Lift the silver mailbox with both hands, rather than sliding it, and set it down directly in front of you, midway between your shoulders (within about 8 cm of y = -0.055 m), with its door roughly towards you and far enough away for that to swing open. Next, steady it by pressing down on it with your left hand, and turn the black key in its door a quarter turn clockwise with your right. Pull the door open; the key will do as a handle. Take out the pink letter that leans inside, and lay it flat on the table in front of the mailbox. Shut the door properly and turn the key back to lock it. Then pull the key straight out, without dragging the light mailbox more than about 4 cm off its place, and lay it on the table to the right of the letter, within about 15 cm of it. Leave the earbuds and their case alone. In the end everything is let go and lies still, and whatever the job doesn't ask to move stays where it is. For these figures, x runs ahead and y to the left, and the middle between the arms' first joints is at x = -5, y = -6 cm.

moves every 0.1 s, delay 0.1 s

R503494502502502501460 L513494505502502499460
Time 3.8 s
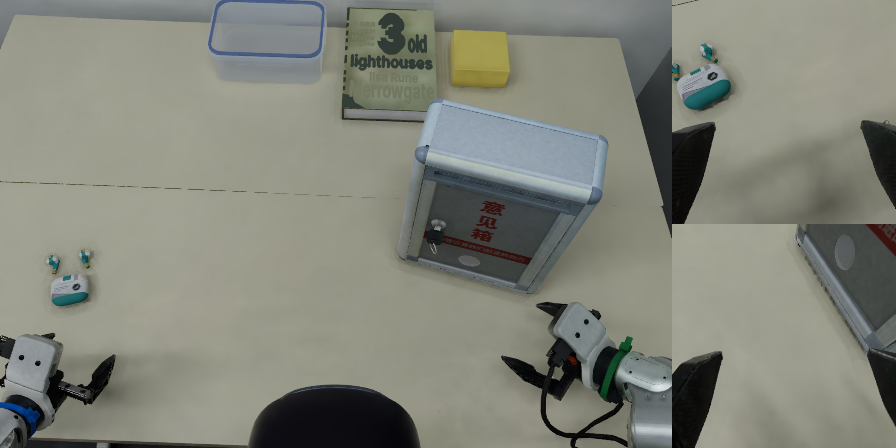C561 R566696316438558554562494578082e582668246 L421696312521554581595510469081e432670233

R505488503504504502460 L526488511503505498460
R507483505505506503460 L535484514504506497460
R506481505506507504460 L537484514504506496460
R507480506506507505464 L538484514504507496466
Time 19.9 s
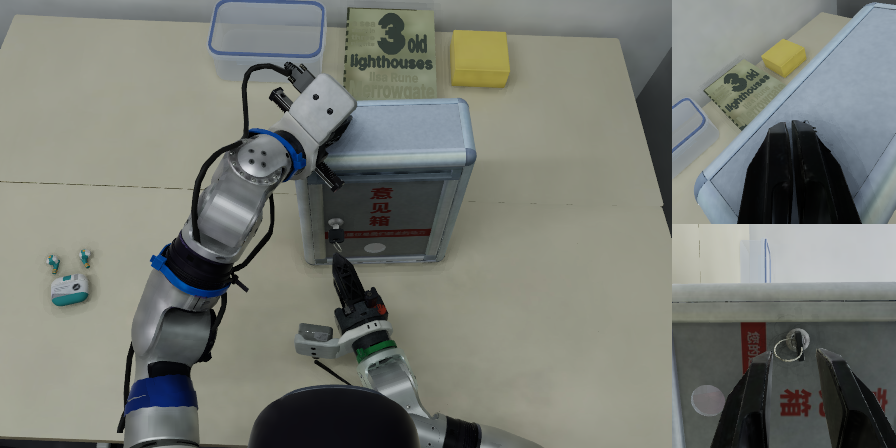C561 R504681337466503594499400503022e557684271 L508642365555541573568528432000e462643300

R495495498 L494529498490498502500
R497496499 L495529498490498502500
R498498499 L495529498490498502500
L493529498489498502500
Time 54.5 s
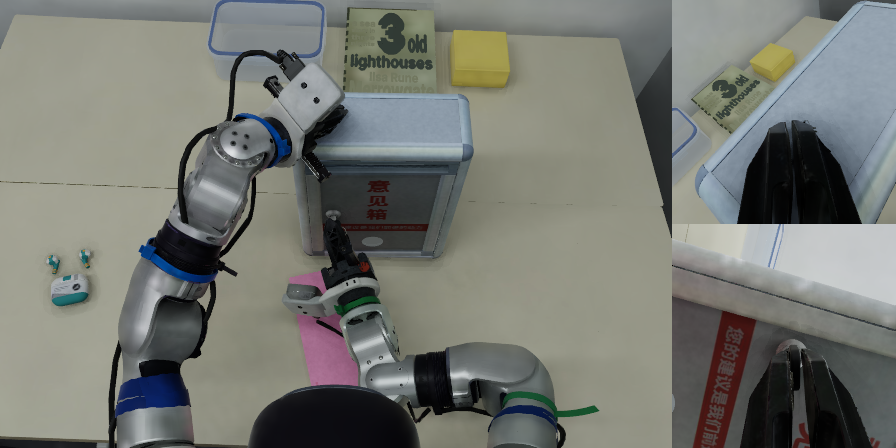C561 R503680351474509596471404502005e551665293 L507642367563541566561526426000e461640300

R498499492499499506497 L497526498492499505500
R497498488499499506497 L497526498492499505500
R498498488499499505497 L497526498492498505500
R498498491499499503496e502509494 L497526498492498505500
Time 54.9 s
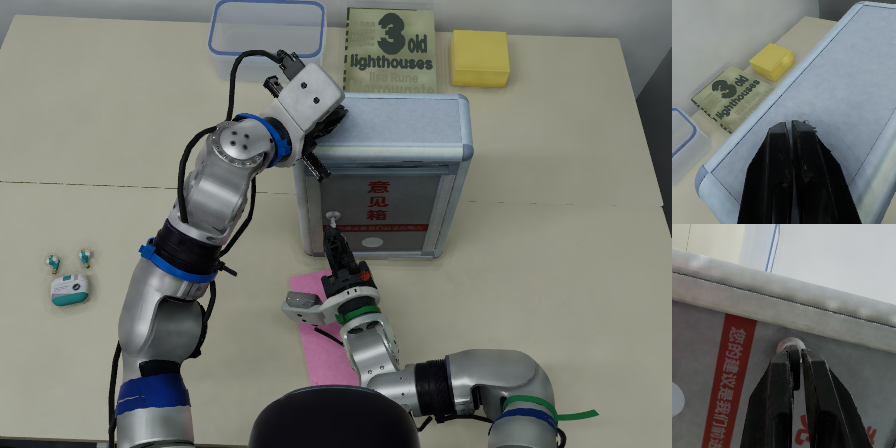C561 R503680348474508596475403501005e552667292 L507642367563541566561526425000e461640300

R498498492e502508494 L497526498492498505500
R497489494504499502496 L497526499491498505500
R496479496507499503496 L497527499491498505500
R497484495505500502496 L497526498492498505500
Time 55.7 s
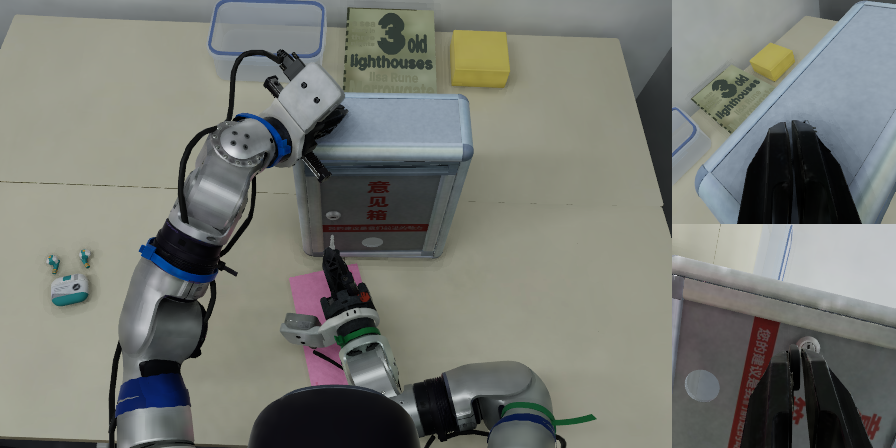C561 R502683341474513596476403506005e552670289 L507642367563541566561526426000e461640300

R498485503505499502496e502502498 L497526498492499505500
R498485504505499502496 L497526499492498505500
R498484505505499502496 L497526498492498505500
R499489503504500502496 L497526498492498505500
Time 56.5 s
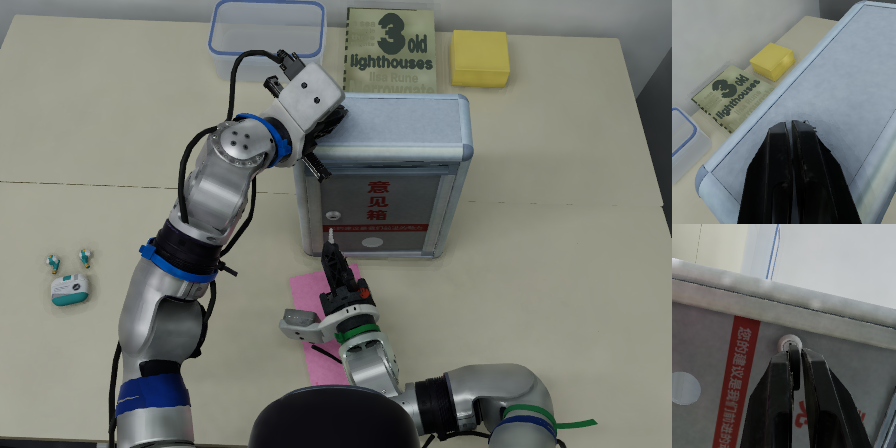C561 R502680342473508596477403502005e552671289 L507642367563541566561526426000e461640300

L497526498492499505500
L497527499491498505500
L497527499491498505500
L497526498492498505500
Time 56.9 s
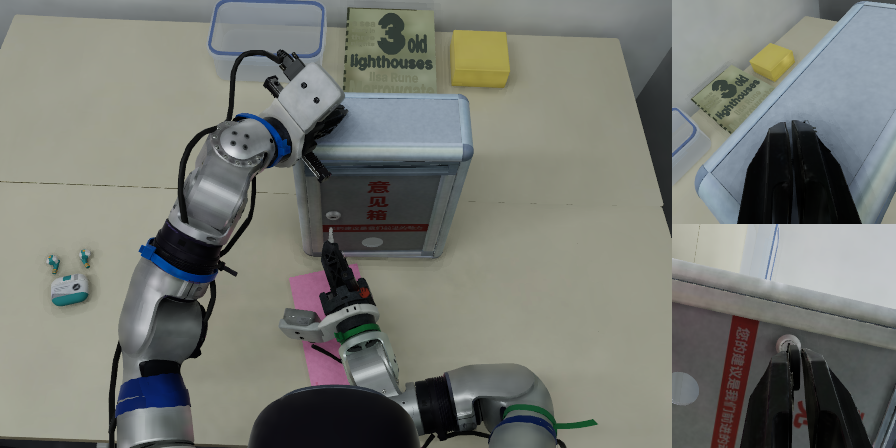C561 R502679342473508596477403502005e552671289 L507642367563541566561526425000e461640300

L497526498492498505500
L497526498492498505500
L497526498492498505500
L497526499492498505500
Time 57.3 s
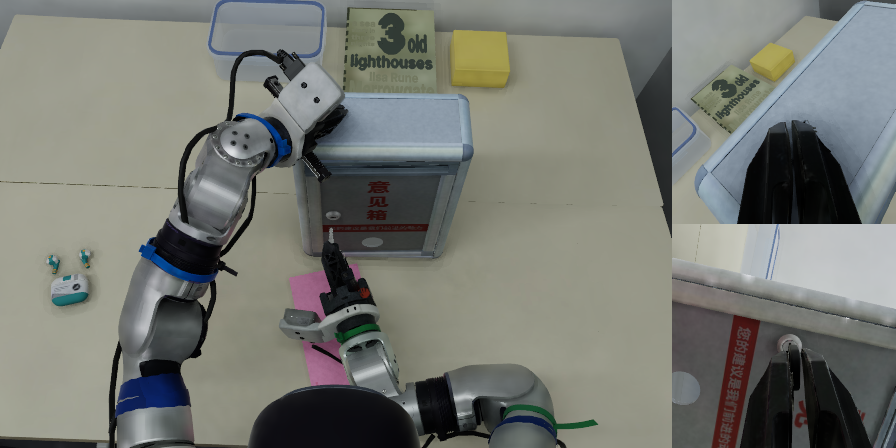C561 R502680342473508596477403502005e553670289 L507642367563541566561526426000e461639300

R505504492495496500496 L496512499492499505500
R511508484491491500496 L495496499492499504500
R507507484491491500496 L495496500493498504500
R508513483489492501496 L490491496499498502500
R516519483487493501496 L487483490503499501500
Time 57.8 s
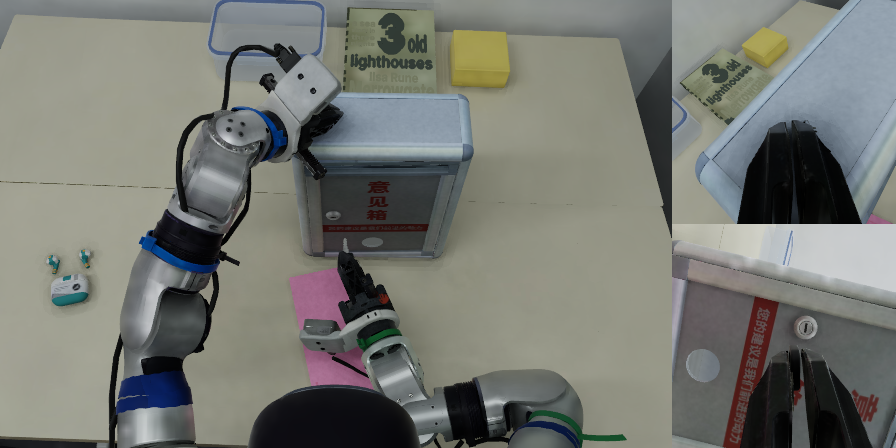C561 R507682339467516593475403508005e561669286 L505642367561548563562520424000e462636300

R517518486489495501496 L490482489504500500500
R514517486489495502496 L487486484506500499500
R517520486487495501496 L480491479506499498500
R522521487487496500496 L480489478507499498500
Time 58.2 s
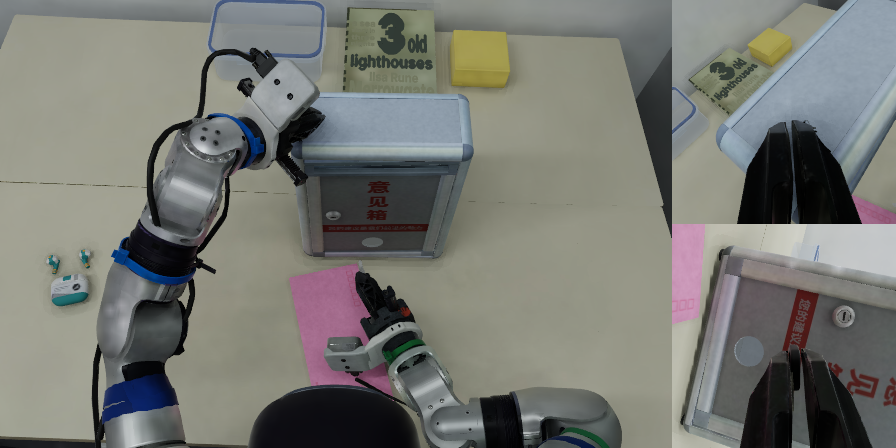C561 R514689334463528588474405519005e570667280 L499640362561546565563521425000e455638298

R519521485487495502496e523490478 L483487475508501497500
R521523484486496502496e522488477 L479489474508500496500
R520520487488497502496 L479489476508500496500
R518519488488496502496 L491487486507500497500
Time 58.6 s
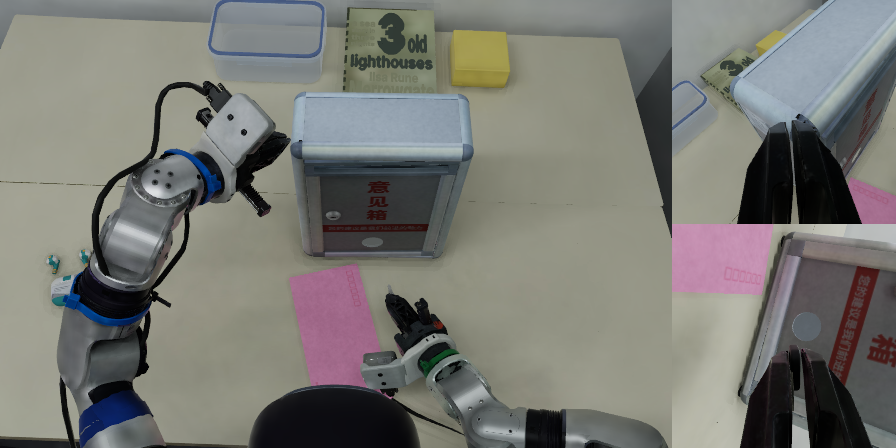C561 R524697329460542582472410532005e579662272 L490640354562540568565522427000e445644293

R519521488488497501496 L498489495505500499500
R519521488489498501496 L500493500
R511514491492499502496 L500496501
R509514493493500502496 L500496502
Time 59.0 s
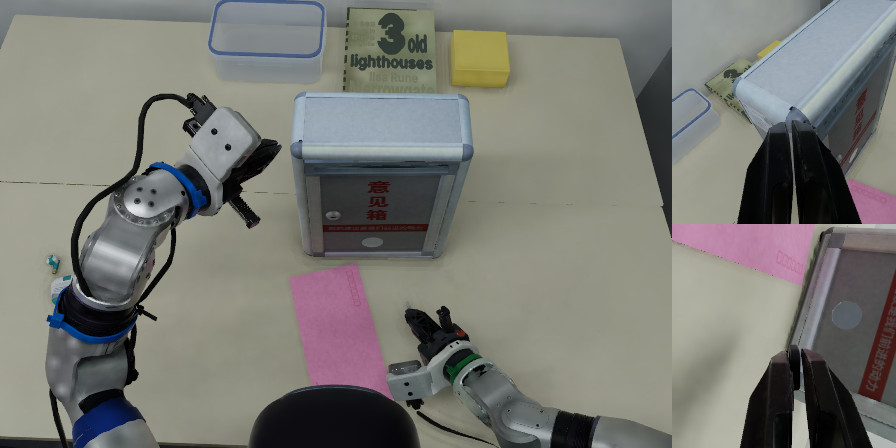C561 R530703326457550575470414541005e583657268 L489638351563536569565524428000e442646291

R508514495494500501497 L499497502
R509515495494500500497 L500497502
R508513495495500500497 L500498502
R506510495496501501497 L500498501
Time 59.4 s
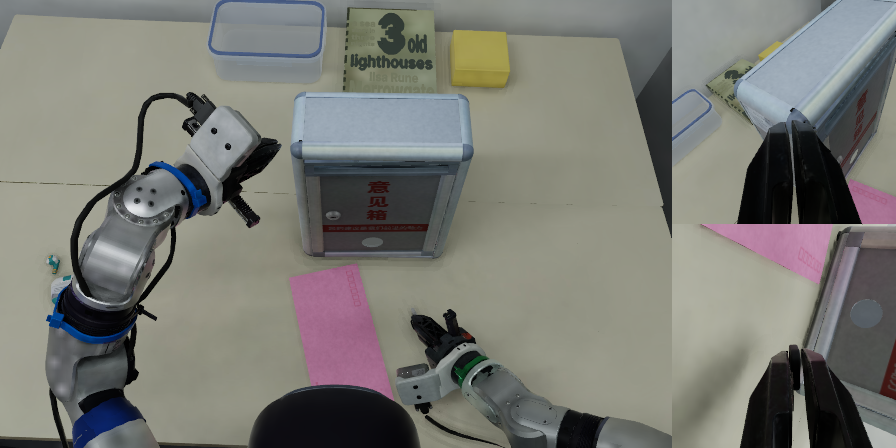C561 R532706325456553572470415544005e584657267 L489637351563535569565524428000e442646291

R504511495496502501497
R503511496497502501497
R503513497497501500496
R503513497
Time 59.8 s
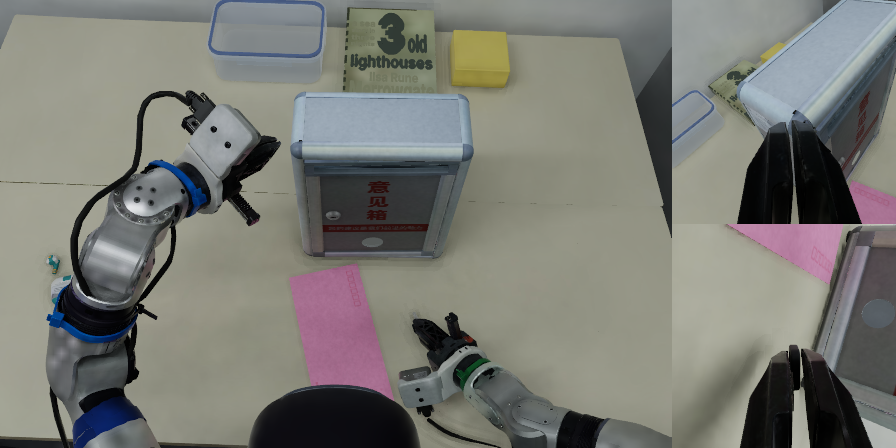C561 R533708324455554572470416545005e584657267 L488636352563535569565524428000e442646292

R502510496
R502506497
R502505497
R501504497
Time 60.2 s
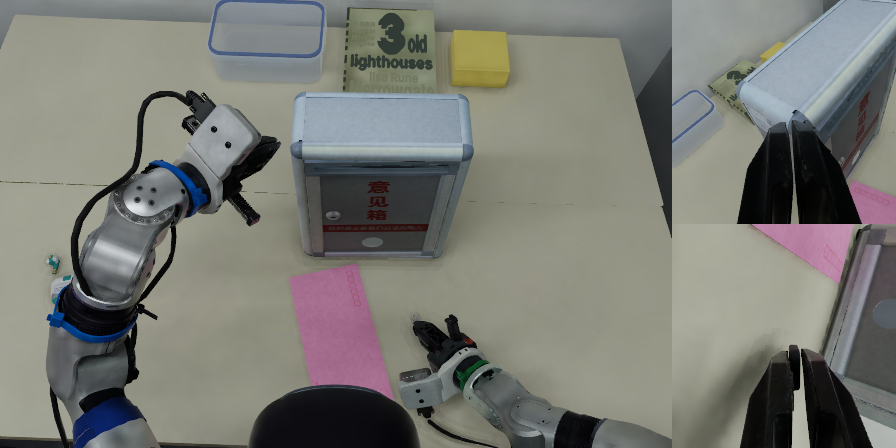C561 R533710324456554571470416546005e583658267 L488637352563535569565524428000e442646292

R501504497
R501504497
R501503497
R501502498
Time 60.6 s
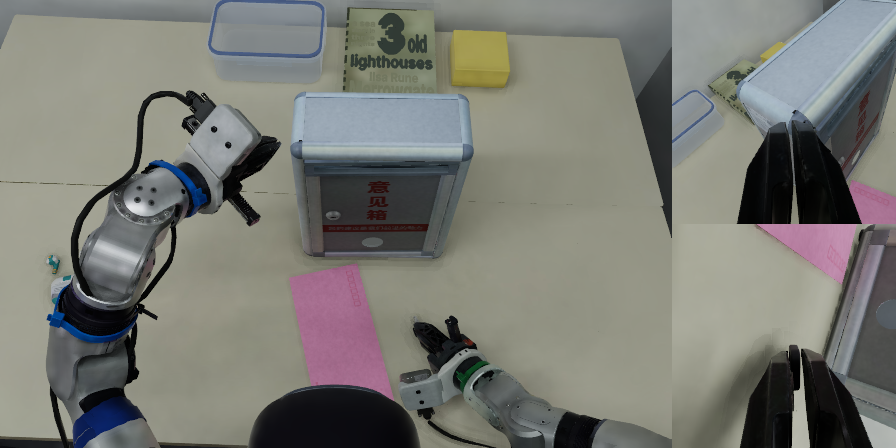C561 R534711324456555571470416546005e583658267 L489637352563535569565524428000e442646292

hold
hold
hold
R500500500500501500517 L500500500500500500540
R500500500500501500517 L500501500500500500540
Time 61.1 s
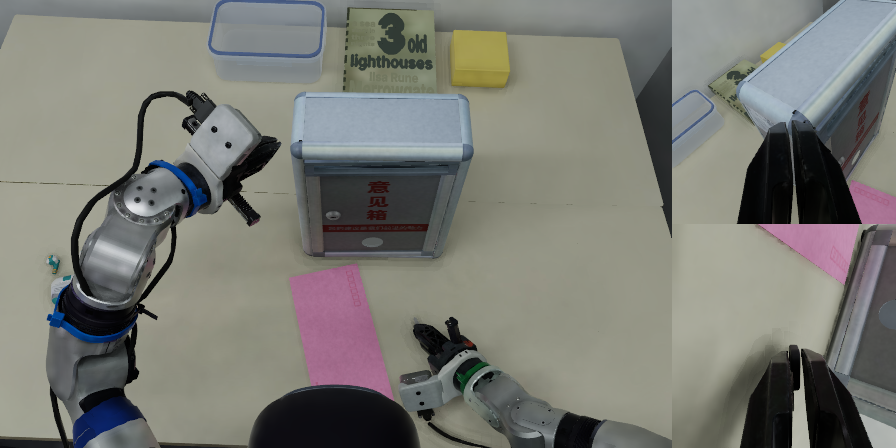C561 R534711323456555571470417547007e583658267 L489637352563535569565525428006e442646292

R500500500500500500512 L500500500500500500528
L500500500500500500508
hold
hold
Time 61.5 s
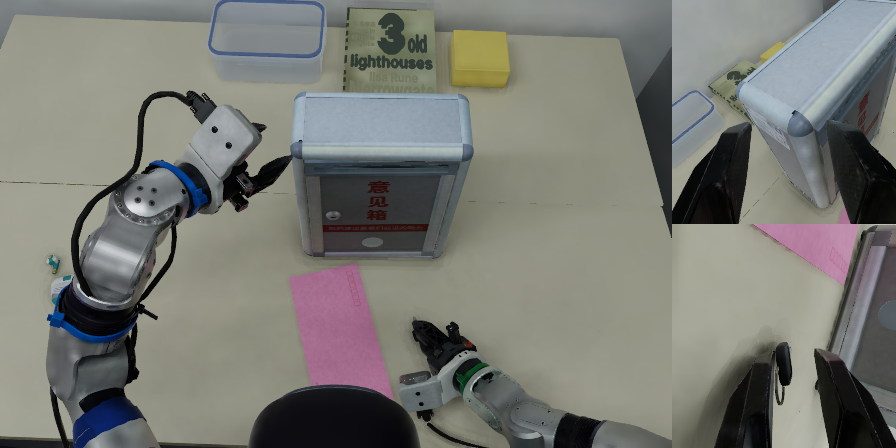C561 R533711323456555571471417547020e583658267 L489637352563535569565525428039e442646292

hold
R506499493
R511498485
R511491479
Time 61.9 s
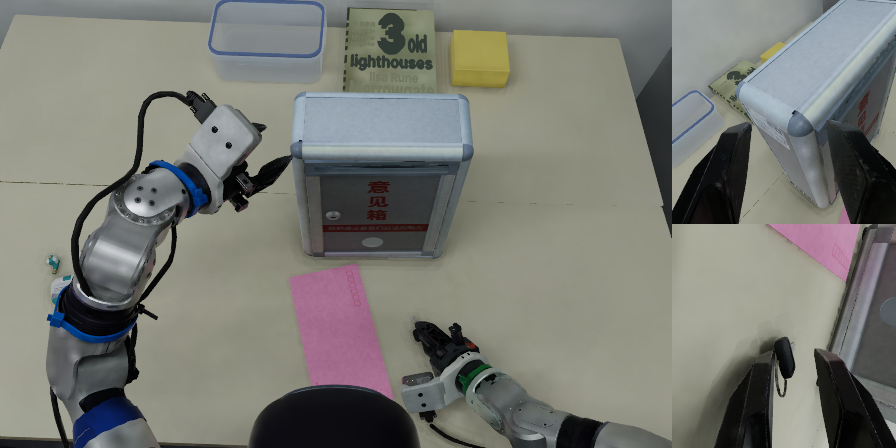C561 R535712322457556571471417547020e584657266 L489637352563535569565525428039e442646292

R507485481
R503487487
R500487491
R500487494
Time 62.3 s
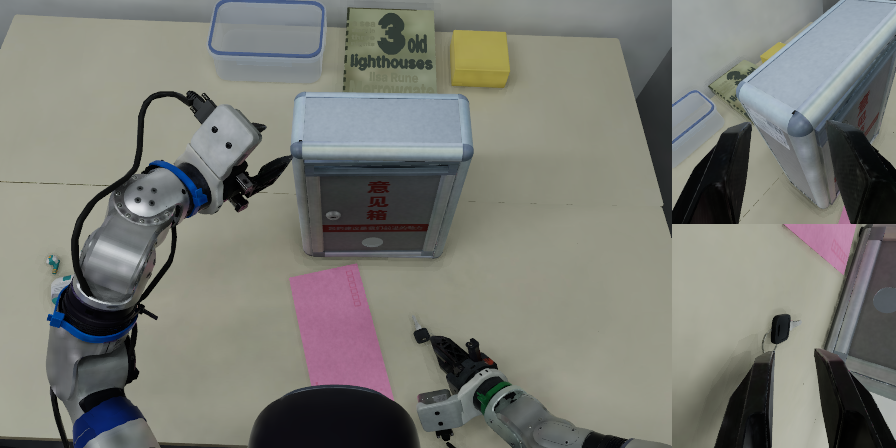C561 R539708316457556571470417547020e587651262 L489637352563535569565525428039e442646292

R501486495
R501489495
R500491496
R500492496
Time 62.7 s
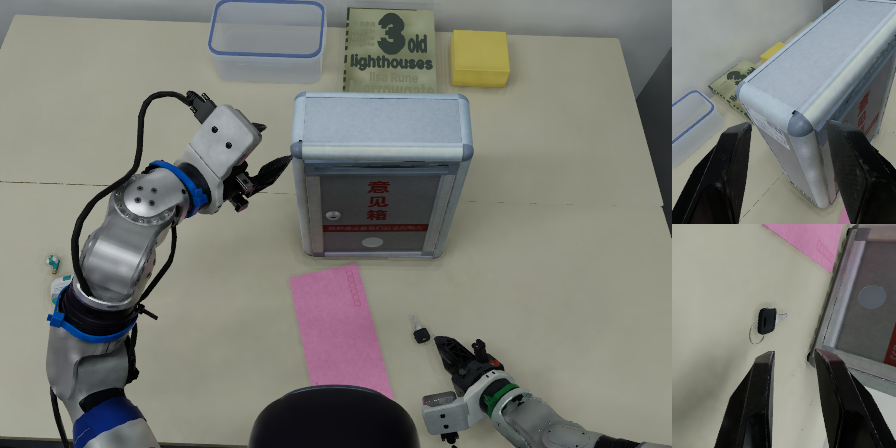C561 R540703315457555571470417547020e587647260 L489637352563535569565525428039e442646292

R500492496
R501492496
R500494496
R499497498
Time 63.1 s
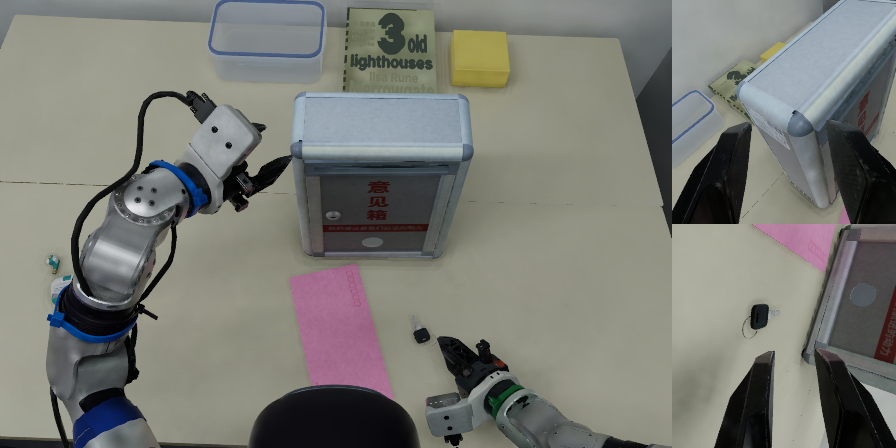C561 R540701314456555571470417547020e588644259 L489637352563535569565525428039e442646292

R499499499
hold
hold
hold
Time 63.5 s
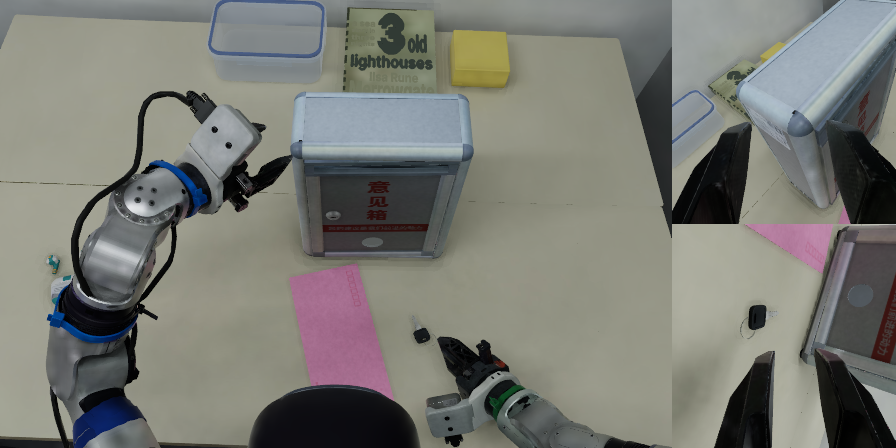C561 R540700314456555571471417547020e588643259 L489637352563535569565525428039e442646292

hold
hold
hold
hold
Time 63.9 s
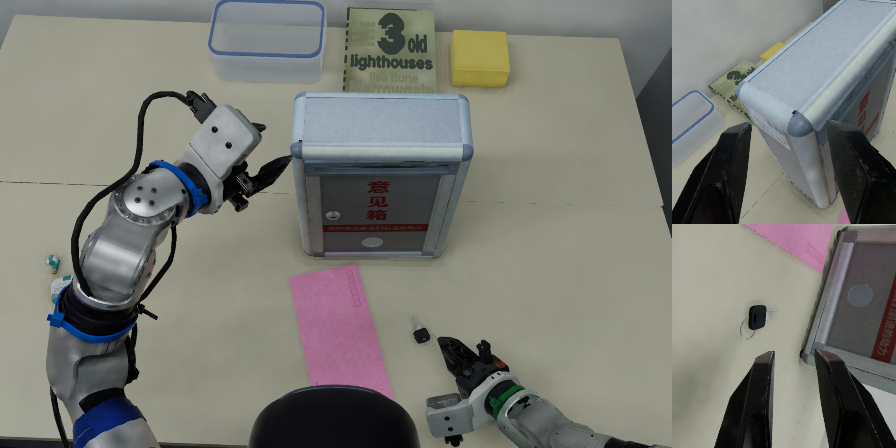C561 R540700314456555571471417547020e588643259 L489637352563535569565525428039e442646292

hold
hold
hold
hold
